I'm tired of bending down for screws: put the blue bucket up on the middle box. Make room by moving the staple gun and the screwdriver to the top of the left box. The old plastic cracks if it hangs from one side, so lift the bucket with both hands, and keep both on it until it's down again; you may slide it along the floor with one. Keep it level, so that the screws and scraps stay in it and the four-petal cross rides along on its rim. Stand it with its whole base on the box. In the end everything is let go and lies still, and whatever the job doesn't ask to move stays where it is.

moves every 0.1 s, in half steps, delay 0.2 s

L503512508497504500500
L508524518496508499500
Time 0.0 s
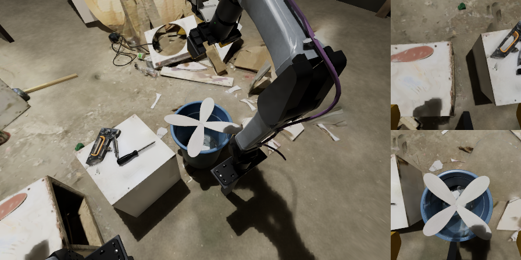C557 R509584381473589537582501557093 L377583285471588538581502558093

L516556539487516496495
L523578561483524495495
L525596577480528495494
L521604581479528497500
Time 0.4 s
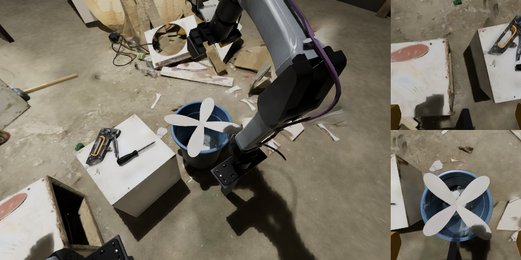C557 R509584381473589537582501557093 L379588288476590536585502553090

L519602583480528498495
L519600583482528499500
L521602584482528499495
L522604583480530498500
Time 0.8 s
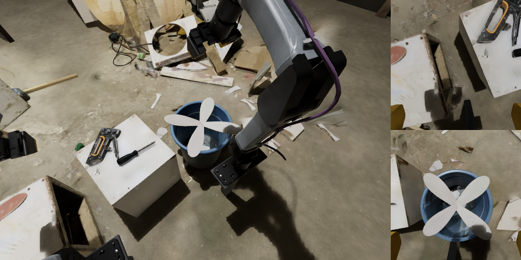C557 R509584381473589537582501557093 L385606300487595527593502537084

L524606584479532500495
L525606582477534498500
L528606579479534497495
L528600582479536497500
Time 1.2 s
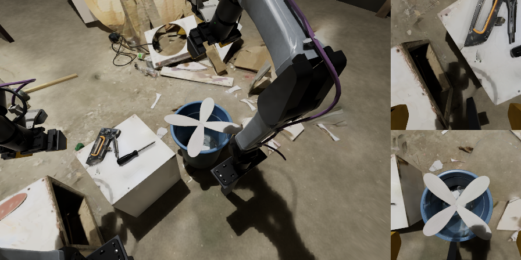C557 R509584381473589537582501557093 L390624313494598517597502522078

L525590585483534498495
L525586585483534498500
L520568564486528498495
L515550543487524499500
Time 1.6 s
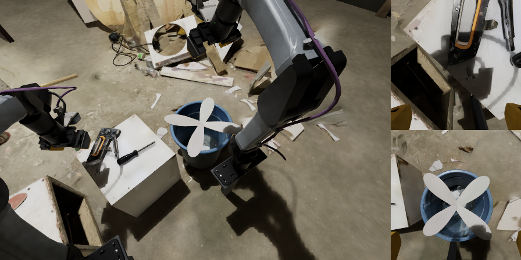C557 R509584381473589537582501557093 L395642325500600505600500505073

L508522518492516500500
L503504508494510500500
L504500501496506502500
L504500498494506500500
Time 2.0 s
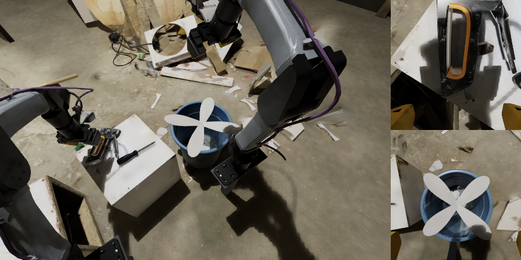C557 R509584381473589537582501557093 L397650333501600501600499496069

L504502496494504500500
L504502496494504500500
L504504496494504500500
L504504493493504499500
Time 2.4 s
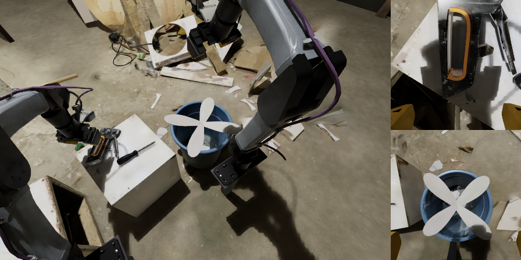C557 R509584381473589537582501557093 L397650333501600502600499495069

L504504490493502499500
L504502490
L502500491
L501500496
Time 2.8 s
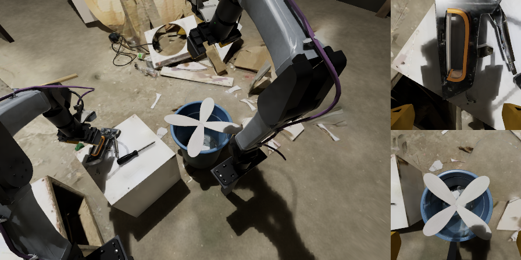C557 R509584381473589537582501557093 L397651333501600500600499493069

hold
hold
hold
hold
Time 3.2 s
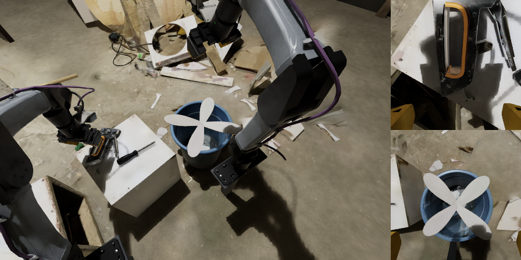C557 R509584381473589537582501557093 L397651333501600499600499493069

L499526489
L497554476
L497554476
L495556490
L489554512511498502500
L491570513510498504500
L492584506507498501500
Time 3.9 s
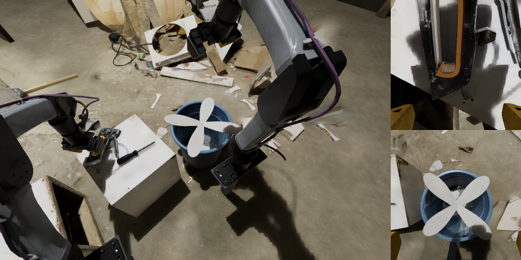C557 R509584381473589537582501557093 L399658328502600496600498493069

L492578506506498503500
L490566508507498501500
L491540510509498502500
L490524508509498502500
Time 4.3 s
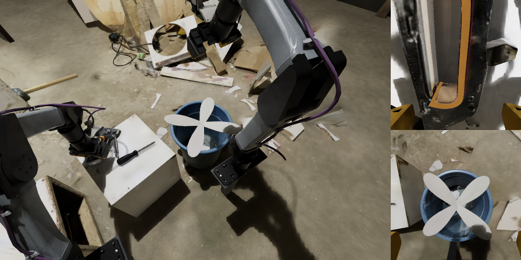C557 R509584381473589537582501557093 L399669328502600495600498493069

L493512505507498501500
L493510502
L494510497
L494510497
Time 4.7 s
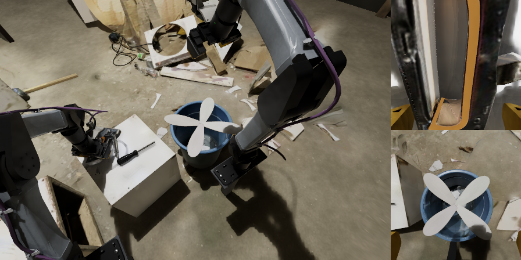C557 R509584381473589537582501557093 L398672330501600498600499493069

L497508497
L496502502
L497500503503500500460
L496498502501500501460
